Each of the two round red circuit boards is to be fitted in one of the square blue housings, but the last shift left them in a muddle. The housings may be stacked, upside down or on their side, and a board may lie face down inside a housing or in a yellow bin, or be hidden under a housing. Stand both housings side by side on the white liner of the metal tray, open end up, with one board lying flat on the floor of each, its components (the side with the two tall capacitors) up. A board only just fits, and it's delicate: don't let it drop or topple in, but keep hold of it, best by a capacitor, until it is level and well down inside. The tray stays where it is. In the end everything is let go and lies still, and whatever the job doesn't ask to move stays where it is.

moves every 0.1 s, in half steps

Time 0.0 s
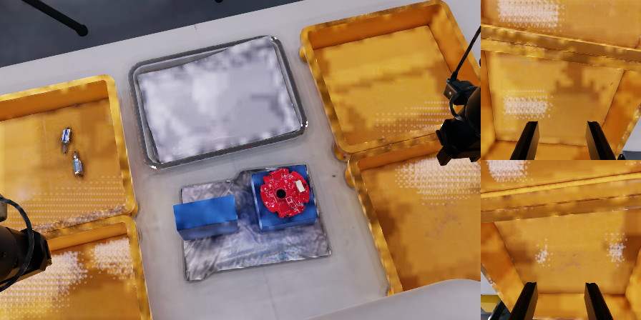C569 R598687321495598482599507512048e625631273 L416684275503600502593497537049e407618210

L503502503e499502502
L514506508499500496500e501508513
L530512519497498489500e501516525
L548516528496498482500e504522538
L562518538495500480500e505526551
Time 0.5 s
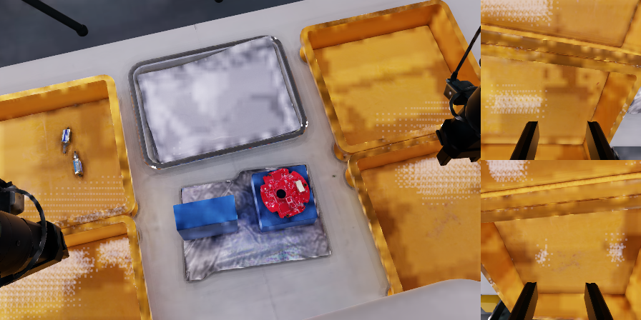C569 R598687321495598482599507512048e625631273 L424687279512599500592489538049e407621216

L573518543491502479500e508528564
L584514548489504478500e511528575
L592508550487506478500e514524585
L594502550487508480500e516516593
L592496550486510484500e521506599
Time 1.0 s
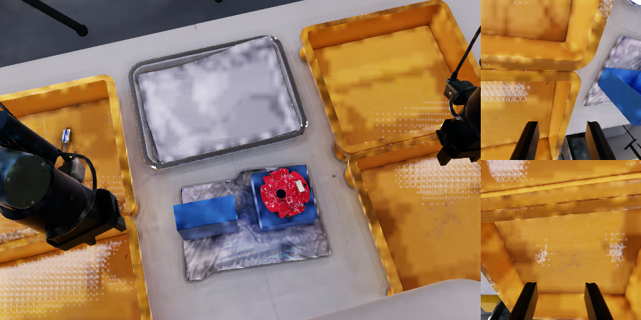C569 R598687321495598482599507512048e625631273 L447689291531594487590476536049e411627236

L589490547484514490500e526498604
L583484545483516495500e531488608
L573478543483514502500e533476606
L560474539486514507500e537466599
L546472537487514511500e538460591
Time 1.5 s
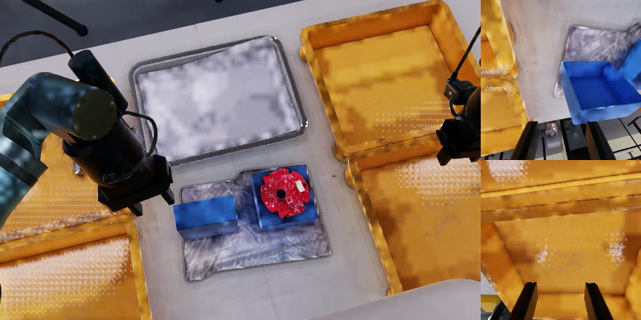C569 R598687321495598482599507512048e625631273 L466684301529591469594480529049e419622262

L534472534488512515500e540454583
L524470533491508516500e539452571
L514470533495506517500e534452559
L507470529497504518500e533456548
L502474523498504516500e527462538
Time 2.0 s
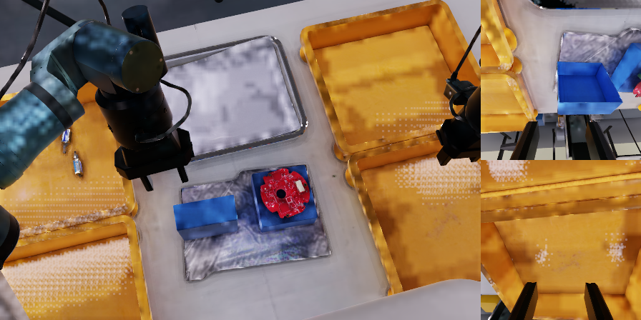C569 R598687321495598482599507512048e625631273 L471677309513591462597496524049e428611278

L499480518499502512500e522470527
L499488512500500508500e512482516
L500496506e507494506
hold
hold
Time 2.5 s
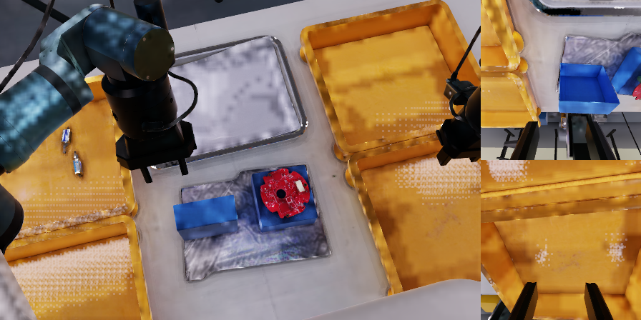C569 R598687321495598482599507512048e625631273 L471675311509592461597501524049e431608282

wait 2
L500506500498500499500e504502501
L502524499492502498500e515512506
L506548493488504497500e530524510
L508566488485504496500e541532511
L505576483483504495500e547538511
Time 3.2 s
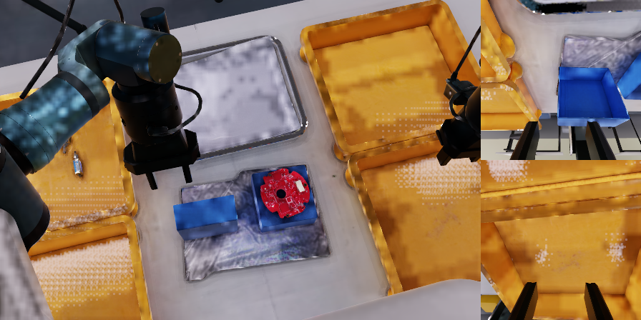C569 R598687321495598482599507512048e625631273 L471684310510589454598500520049e436611283

L501576480485504496500e549538509
L499568479486504498500e546534506
L499552481490504499500e540526505
L499532487e523516500
L498514493e508508500
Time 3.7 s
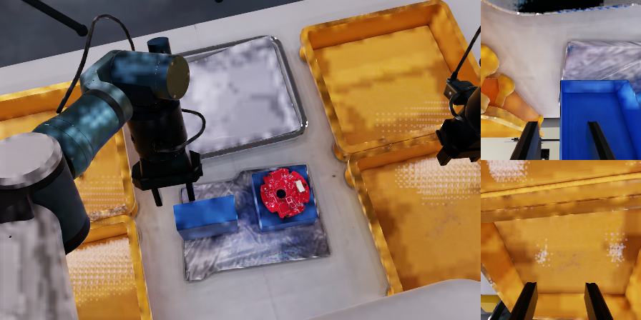C569 R598687321495598482599507512048e625631273 L471698306509583446599500517049e446619285

L499504498
hold
hold
hold
L501506488498500499475
L502512478498498499475
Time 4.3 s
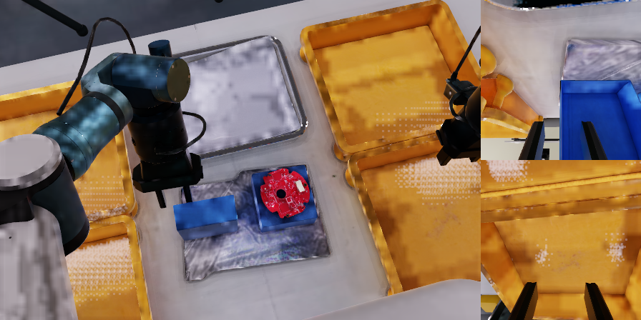C569 R598687321495598482599507512048e625631273 L472699305510583445599500517031e445619284

L502514471500498500487
L500508484
L500508484
L501512480
L501510482499500502494
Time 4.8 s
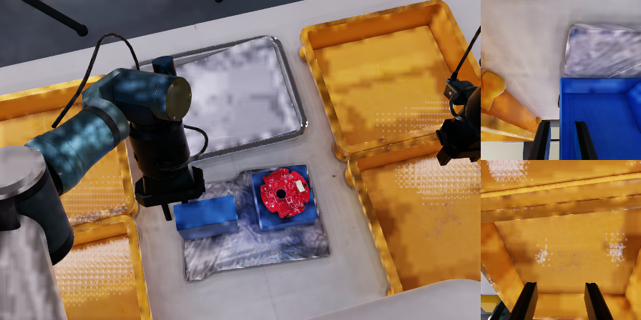C569 R598687321495598482599507512048e625631273 L472702300510583445598499517024e441621282

L499508487500500500494e494494500
L500504494500500500478
L494500498499500502481
L499498502500500500494
hold
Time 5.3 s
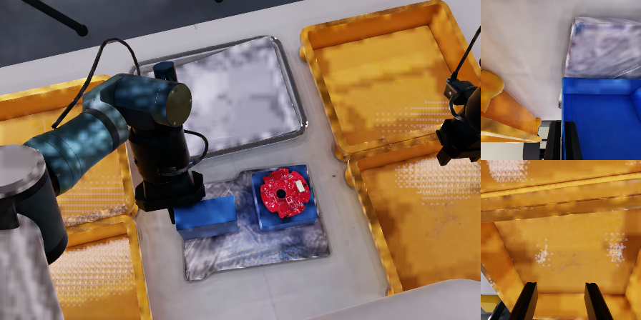C569 R598687321495598482599507512048e625631273 L472703298510583445598500517003e440619282

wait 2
L500454500
L500408500
L510402534518500503498
L524414558533500507498
L530416566538502506498
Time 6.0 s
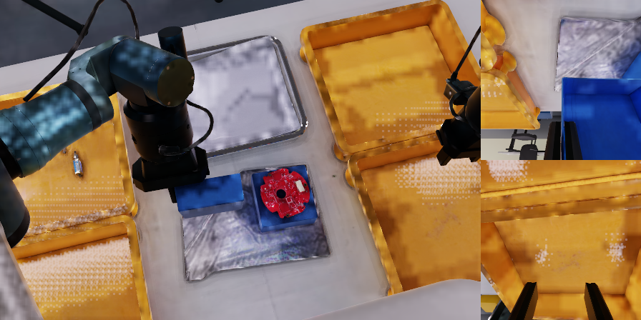C569 R598687321495598482599507512048e625631273 L476682305507590457598501518003e433607283

L528416566538500506498
L528416566538500506498
L528416564538500506498
L517450538524500504498
L505484512508502500498
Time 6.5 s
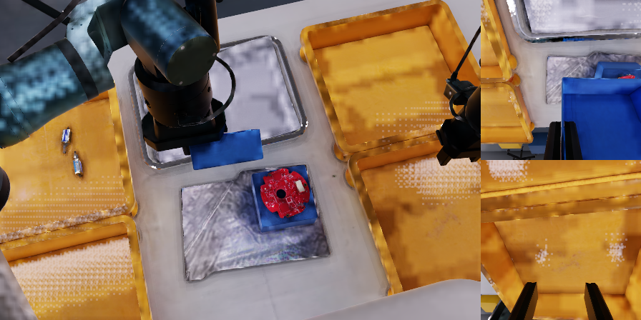C569 R598687321495598482599507512048e625631273 L481665318502599483598501519003e433596285

hold
hold
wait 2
L497504503501498502498e502502501
L494516509503496505498e505506503
L491530516508492510498e513512506
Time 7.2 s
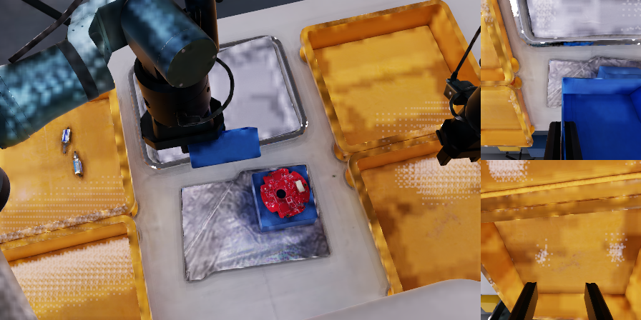C569 R598687321495598482599507512048e625631273 L480667320499599486598504521003e433596286

L489544526512490516498e519518507
L487554532516490519498e524524511
L484562537519488522498e528528510
L482564543525488523498e533532509
L485564548529490524498e535534509
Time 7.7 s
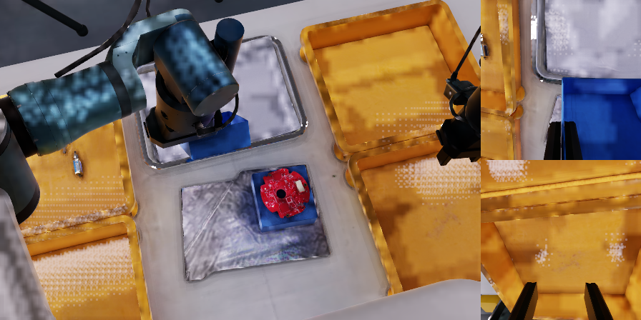C569 R598687321495598482599507512048e625631273 L476680329483599502593515533003e439602288

L489562549533492523498e539536508
L494556552535496522498e540536505
L502550552538500519498e543538503
L513542553541502515498e543538501
L524534550540508513498e544538499
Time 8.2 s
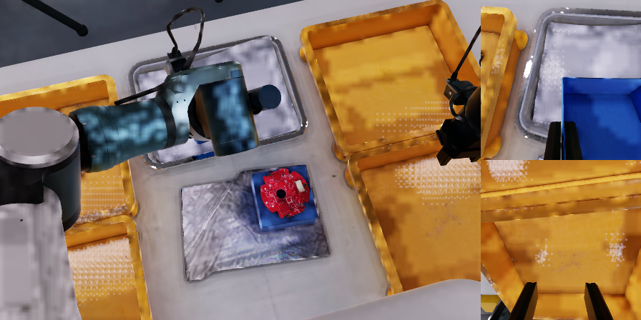C569 R598687321495598482599507512048e625631273 L475693345465586536588518543003e449611289

L535526547539512510498e544536497
L545520541538514506498e543532495
L553516535535516501498e539530494
L559510528531518500498e535528493
L559506520527518499498e533524492
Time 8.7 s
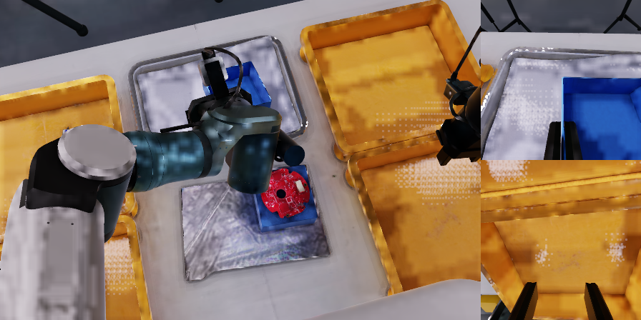C569 R598687321495598482599507512048e625631273 L489697357470565570594507534003e460620288

L557504513524518496498e527518493
L547504509519516497498e522514494
L536502504513512499498e518512495
L523502500506506500498e509508496
L511502499e504504499
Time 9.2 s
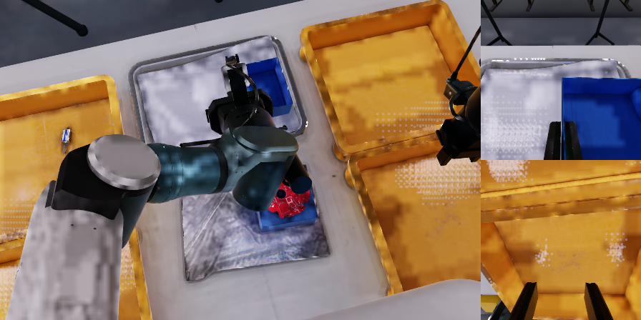C569 R598687321495598482599507512048e625631273 L498697359479556580597501525003e465623286

L502502499
hold
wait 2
L502514501
L502524501
L501530496
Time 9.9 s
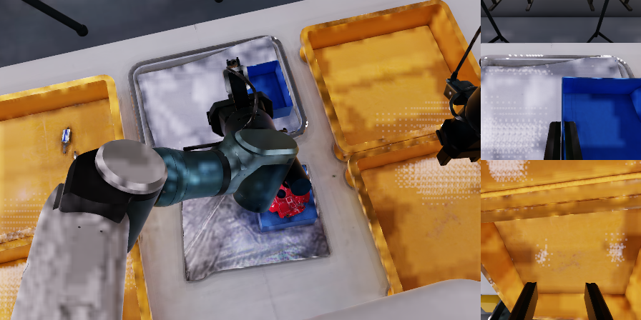C569 R598687321495598482599507512048e625631273 L498699359479555580597501525003e466624285

L501530498e504534478
L501530498e504536476
L499532496
L502524499
L502520499
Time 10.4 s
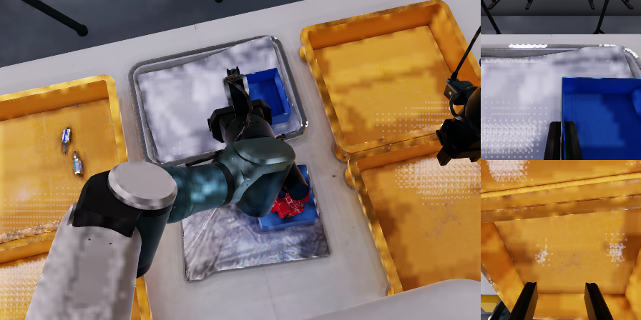C569 R598687321495598482599507512048e625631273 L498707359479555580597501525003e469631281

L502516499
L501512498
L500508500e501512490
L500506500e499512489
L501506498499500498520
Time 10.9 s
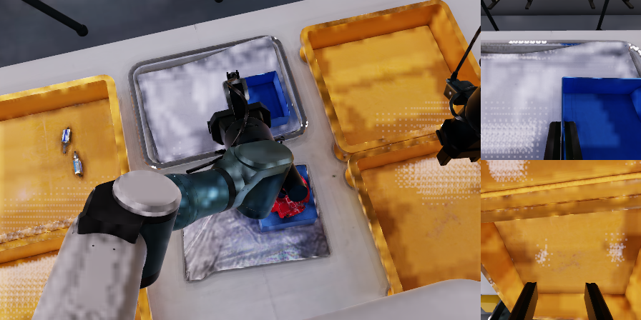C569 R598687321495598482599507512048e625631273 L498710359479555580597501525006e470634279

L504502499501500498520
L500500500500500500513
hold
hold
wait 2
L505464483
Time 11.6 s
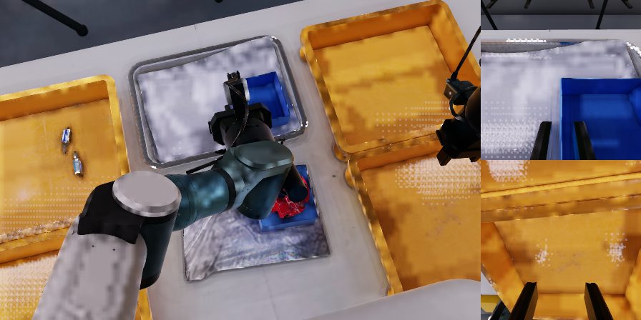C569 R598687321495598482599507512048e625631273 L498709358479556580597501525021e469633279

L510428463
L510404480501502498512
L505396495501502498512
L501434504502500499507
L505480503
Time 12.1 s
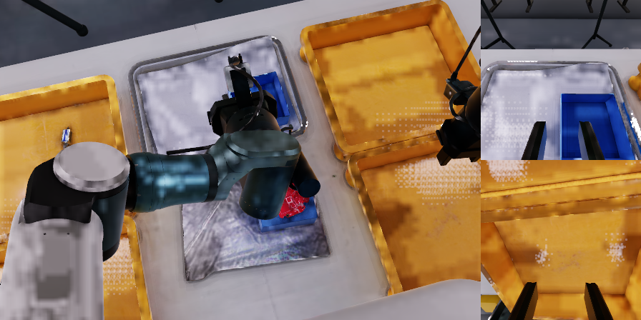C569 R598687321495598482599507512048e625631273 L499690354479556581597500525033e458625285

hold
hold
L501500498498498499500e502498501
L503502497498494493500e503496503
L510502494496488482500e505494503
L512508487492482475500e507492506
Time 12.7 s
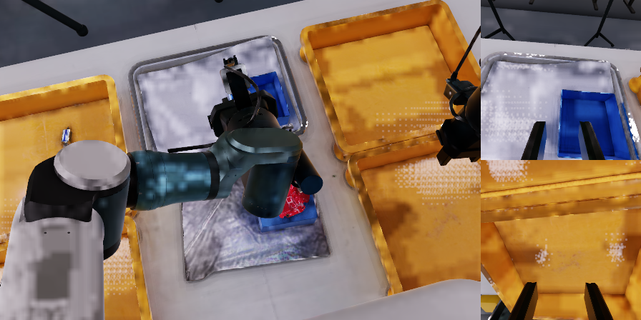C569 R598687321495598482599507512048e625631273 L499690353478558578595495530034e458624285

L517508482490476468500e509490506
L524508480487470463500e512488509
L528508474486464461500e514486510
L531506469484460458500e514484510
L535504462482458458500e511482511
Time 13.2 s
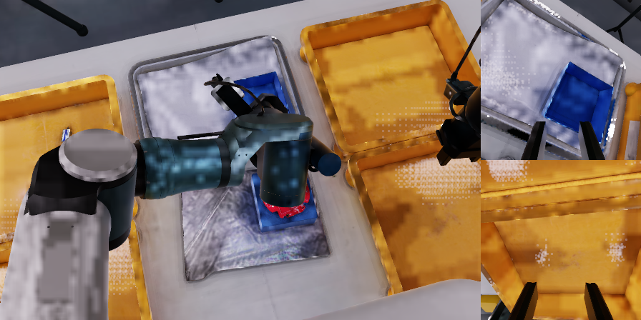C569 R598687321495598482599507512048e625631273 L505694346479575563575470560034e461621287

L541500457480454457500e513480512
L544498452478452457500e514480510
L547494448478450459500e514482510
L550492445477450463500e516482509
L552486444475452468500e518482509
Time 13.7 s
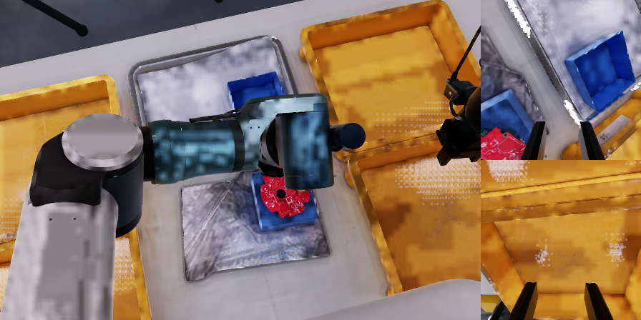C569 R598687321495598482599507512048e625631273 L516694333488592538524466591034e464616290

L551482443476452473500e516482509
L546480444478454475500e514482508
L543480447477458479500e511482507
L540480451478464482500e511486505
L536480458481470487500e509488505
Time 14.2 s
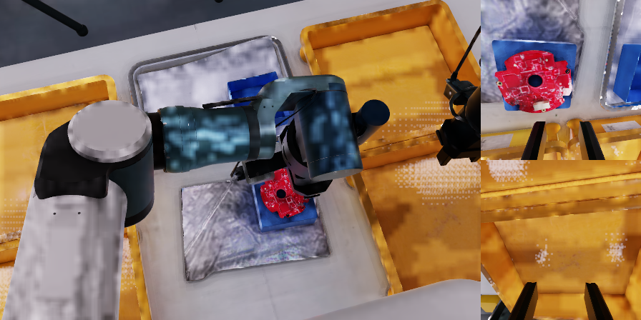C569 R598687321495598482599507512048e625631273 L528689317499599511475489596034e468612291

L528482464484476490500e509490505
L521484475489482493500e505492503
L512490485495490497500e504494501
L506496493e504498501
L503498497
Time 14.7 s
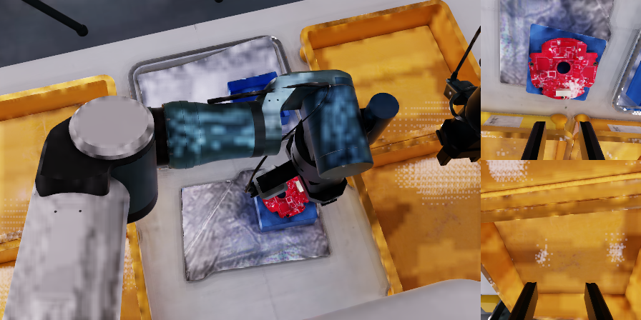C569 R598687321495598482599507512048e625631273 L531686313502600505464496593034e469611292

hold
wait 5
L496524501498500499500e499512496
L484570504497500497500e493536488
L477584500e490544483
L483546495e492524490
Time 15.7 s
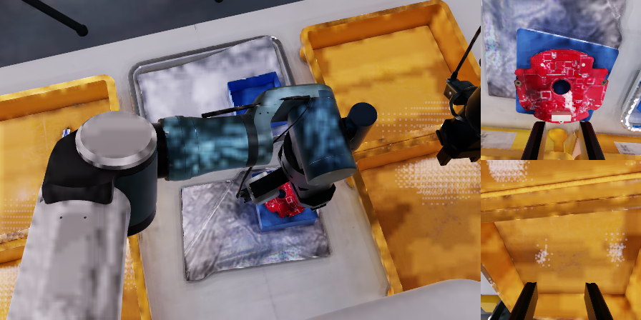C569 R598687321495598482599507512048e625631273 L529696313503600504464498593034e468616290

L497512497
hold
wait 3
L500510500
L500518500
L498516499
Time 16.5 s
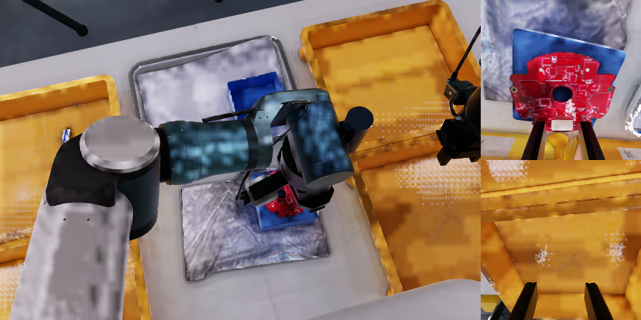C569 R598687321495598482599507512048e625631273 L529700313503600503464498593034e469617289

L498510499
L500504500498500499476
L501502498498500499476
L500500500501500498487
L500500500501500498488
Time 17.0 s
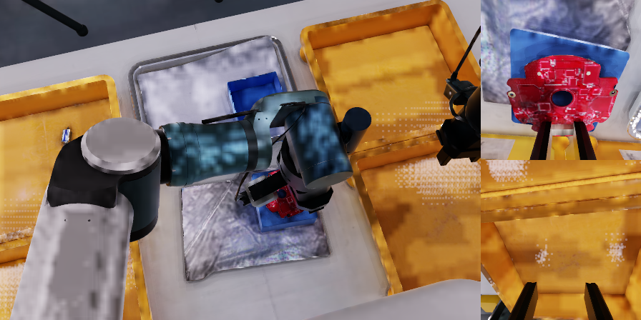C569 R598687321495598482599507512048e625631273 L529700313504600503464499593022e469618289

L498500499500498500488
L498500499500498500488
L498466499
L500432500
L504448507
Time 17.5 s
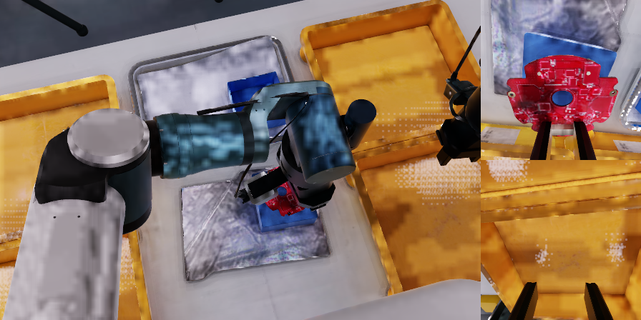C569 R598687321495598482599507512048e625631273 L529693312504600503463499593022e467615290

L503482505
hold
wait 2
L504500493495500497490e498502499
L521502468483500485490e489518493
L545502442470498467490e478538484
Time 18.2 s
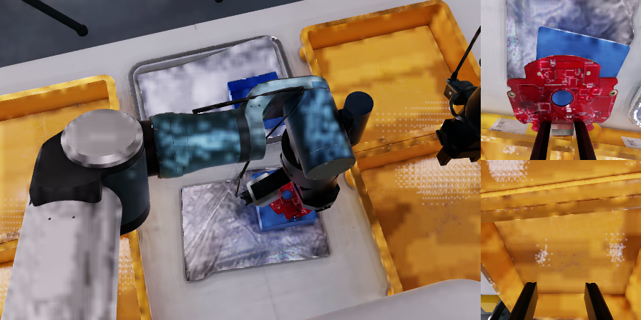C569 R598687321495598482599507512048e625631273 L532692308512599494464510593022e465617289

L565492420457496451490e466556472
L577472421453490438490e461568460
L579448436452482425490e454576446
L567424466456474416490e450578433
L542410505463462413490e449578420
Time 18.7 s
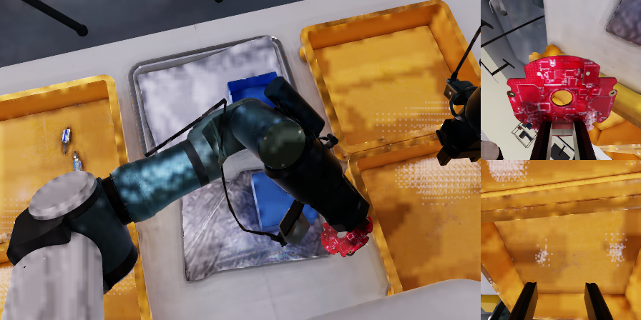C569 R598687321495598482599507512048e625631273 L551678293572561466480565574022e454634276

L506408545470450417490e450572410
L467418576477442425490e454562403
L429436595482436435490e459552400
L399460597487434449490e464542401
L383482587491436462490e469530407
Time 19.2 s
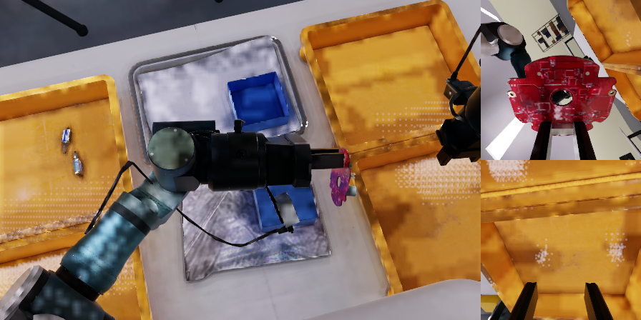C569 R598687321495598482599507512048e625631273 L536661314599503511492583555022e443648253

L386496569495446474490e476520421
L406506547494460484490e485512442
L441506526496474493490e491506464
L477504508499490498490e496502484
L496500501
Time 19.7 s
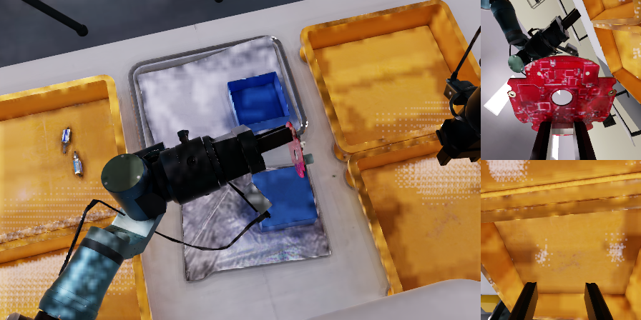C569 R598687321495598482599507512048e625631273 L520661323593493535487586550022e440651241

hold
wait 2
R486502496498504506500e499504498
R452508487495514519500e490514491
R405512476488530536500e481528485
R366506466480542551500e471538476
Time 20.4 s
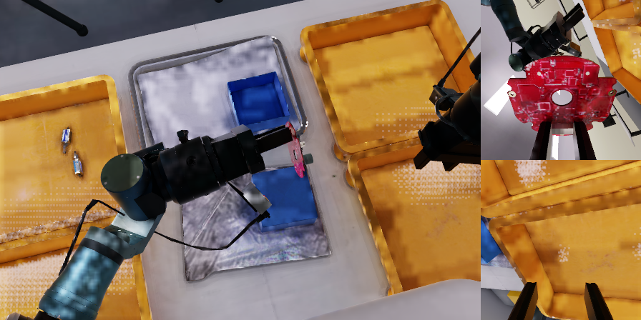C569 R587688318479595479598522500048e623634272 L520661323593493535487586550022e440651241

R342488464471550563500e465544470
R335462466463556569500e458546464
R343438474455558569500e454546463
R361418485446554568500e452542464
R389408497445546564500e453536469
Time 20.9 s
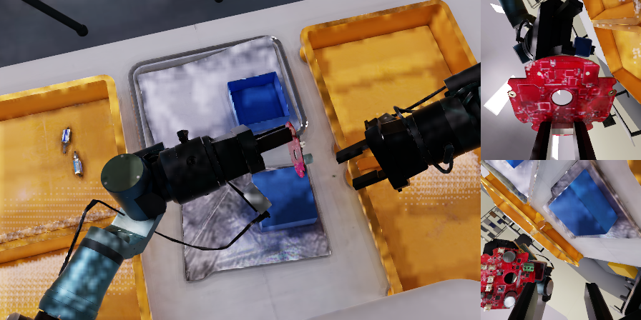C569 R542672311414547478549559435048e611646263 L520661323593493535487586550022e440651241

R420414505452536555500e458528472
R448430509462526541500e466520479
R473458507477514525500e479512486
R491484504491506510500e493504496
hold
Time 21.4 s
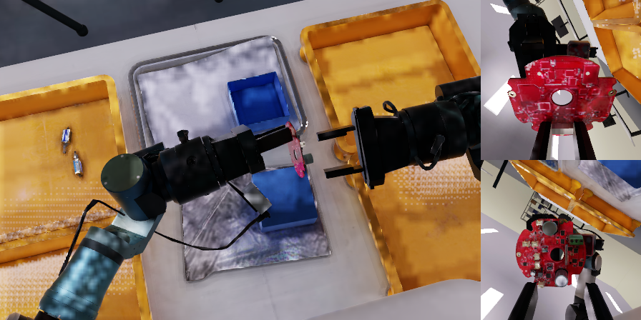C569 R532659313403518486522550416048e605650258 L520661323593493535487586550022e440651241

hold
hold
hold
R502500501500500500479
R502500501500500500479
R500502500500500500489
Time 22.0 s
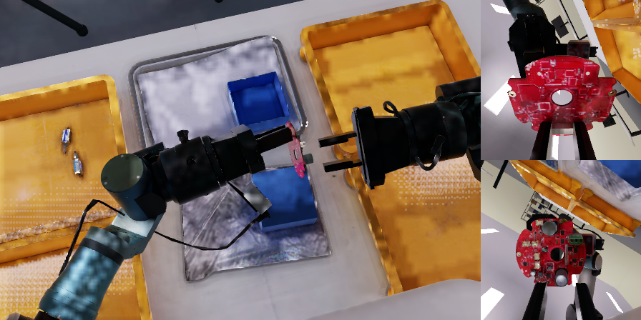C569 R532659313403518486522550416028e605650258 L520661323593493535487586550022e440651241

hold
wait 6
R488500497e495502503
R465502493500496500500e486506507
R458502489500494500500e481508509
R474498495e488504507
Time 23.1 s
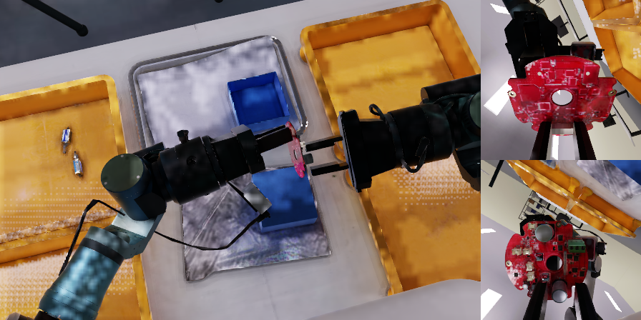C569 R527660311403518484523550416028e603651259 L520661323593493535487586550022e440651241

R494496500
hold
hold
hold
R498498499500500500478
R498498499500500500478
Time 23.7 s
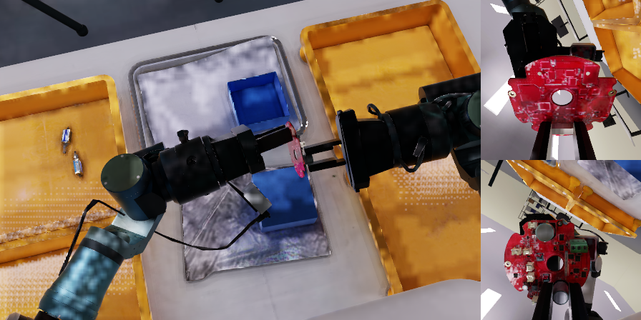C569 R526660311403518483524550416015e603651259 L520661323593493535487586550022e440651241

R500500500500500500491
R500500500500500500491
R500500500500500500491
hold
hold
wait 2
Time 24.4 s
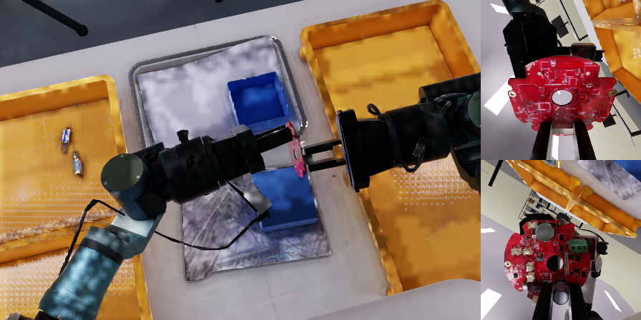C569 R526660311403518483524550416015e603651259 L520661323593493535487586550022e440651241

L500500500500500500514
L500500500500500500513
L500500500500500500509
hold
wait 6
L465506491e486498484
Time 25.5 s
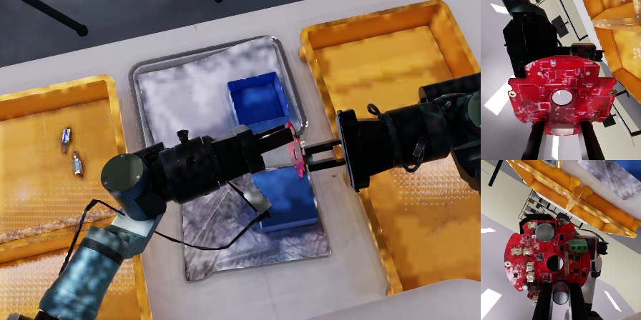C569 R526660311403518483524550416015e603651259 L519661322593493535488585550033e439650240

L390514464e458488449
L334520441e434476422
L361512446e445476433
L439504473e476488467
L488500492
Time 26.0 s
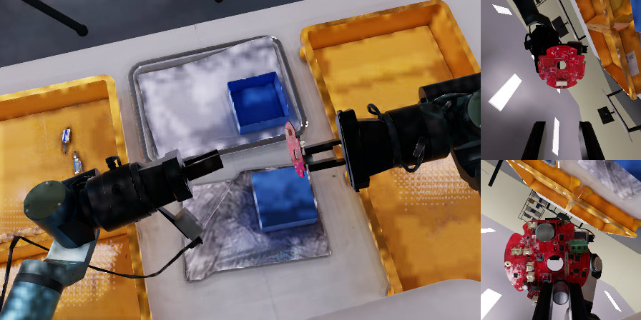C569 R526660311403518483524550416015e603651259 L493663313593493536487586550033e429647229

hold
hold
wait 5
R494504500502496499490e498500508
R476518504508490492490e491500527
R452538508517482484490e482500551
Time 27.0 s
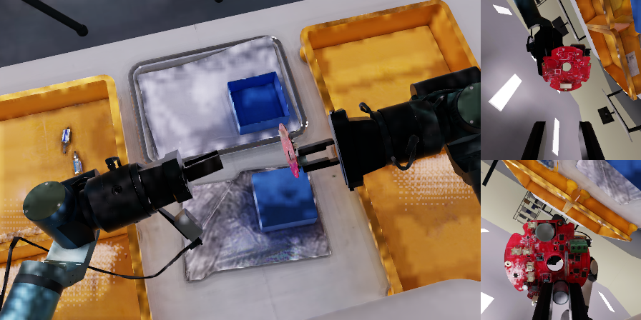C569 R523663312405523480530552420015e601651264 L493663312593493535487586550033e429647229

R437554512525474476490e474496574
R431568517536466468490e465488592
R434576528546460461490e460478603
R447580542554458454490e454466610
R467578561562456448490e450454607
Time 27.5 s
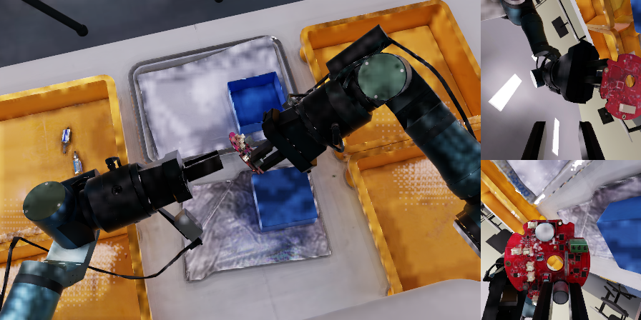C569 R508684319431565470571558461015e592645287 L493663312593493535487586550033e429647229

R489568586567458445490e448444602
R510548610568460446490e450436592
R526524627566464447490e454434579
R533500631562468453490e459436566
R532482620554474461490e468442549
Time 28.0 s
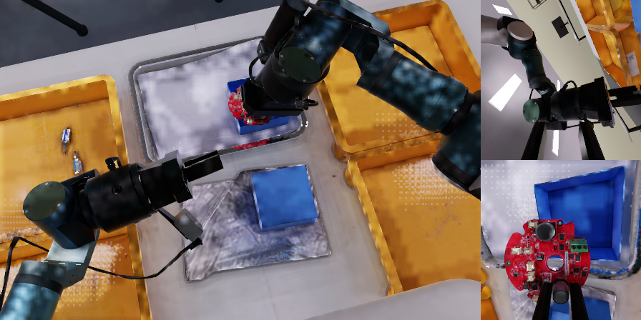C569 R513692350476597505596523516015e580631308 L493663312593493535487586550033e429647229

R528476597539482469490e476454535
R517482560524490482490e484472521
R506492524510498492490e494488507
R503498503
hold
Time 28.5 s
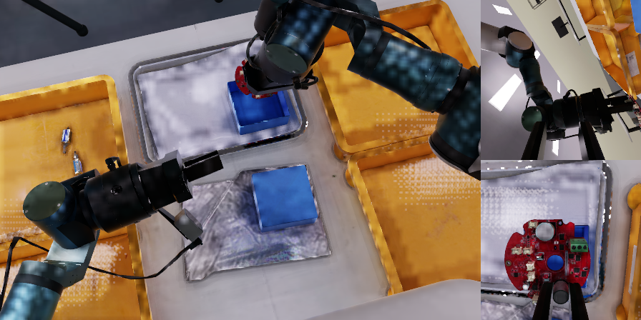C569 R516690360487597518597509524015e578625312 L493663312593493535487586550033e429647229

hold
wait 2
R507528496e504510493
R521574483500496500490e514530479
R528588474e517534474
R516550479e508520486
